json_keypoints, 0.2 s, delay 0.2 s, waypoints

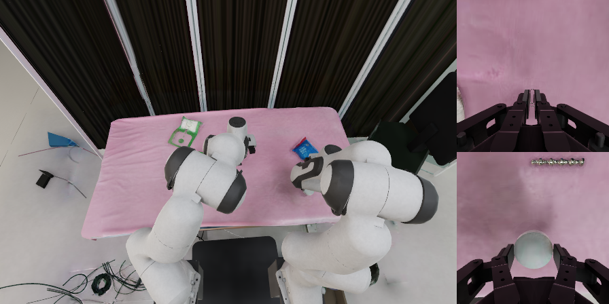R 362 -358 72, 0 0 -100, -1 -100 0, 51. L 527 -17 58, 2 -1 -100, -99 -15 -2, 7. Camera -115 37 1153, 54 -1 -84, -3 -100 -1
{"right": {"points": [361.8, -357.6, 191.5, 362.5, -322.1, 71.5, 361.6, -393.1, 71.6]}, "left": {"points": [525.0, -15.4, 178.0, 514.0, -19.1, 57.8, 540.8, -15.2, 58.3]}}

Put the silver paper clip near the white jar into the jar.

{"right": {"points": [361.7, -357.3, 191.6, 362.4, -342.2, 71.5, 361.9, -373.2, 71.6]}, "left": {"points": [473.3, 80.7, 208.5, 463.4, 79.9, 88.5, 483.4, 80.1, 88.5]}}
